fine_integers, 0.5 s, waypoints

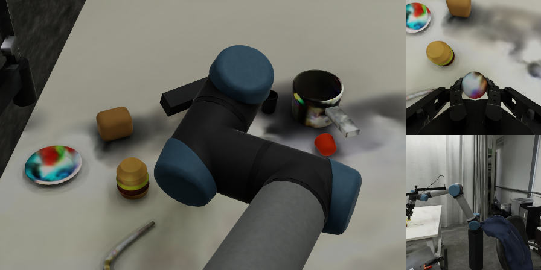R 665 -345 862, 36 10 -93, 25 -97 -1, 41. Camera 15 -147 1561, 71 -23 -67, -31 -95 0
66492,-34540,86230,-30041,-3836,-5882,4071

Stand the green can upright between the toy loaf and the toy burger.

78612,-30823,87003,-30064,-3861,-5912,81
